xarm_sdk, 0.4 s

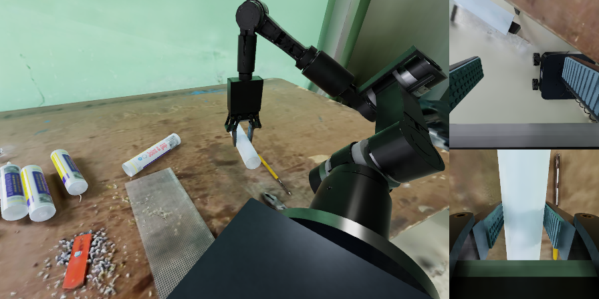R 371 -510 71, 0 -1 -100, -64 -77 1, 44. L 372 431 140, 1 -2 -100, -1 -100 2, 84. Base. Head -52 35. Camera 83 -43 435, 49 -64 -59, -79 -61 0
right.set_servo_cartesian([371.2, -510.1, 70.7, 179.6, -0.1, -39.8])
right.set_gripper_position(440)
left.set_servo_cartesian([371.7, 430.9, 139.9, 178.9, -0.5, -0.4])
left.set_gripper_position(850)
base.move(0.0, 0.0, 0.0)
head.move(-51.9, 35.4)

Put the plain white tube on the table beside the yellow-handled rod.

right.set_servo_cartesian([351.9, -492.2, 45.0, 180.2, -0.2, -37.2])
right.set_gripper_position(0)
left.set_servo_cartesian([371.8, 430.9, 139.7, 178.9, -0.4, -0.3])
head.move(-51.8, 35.4)
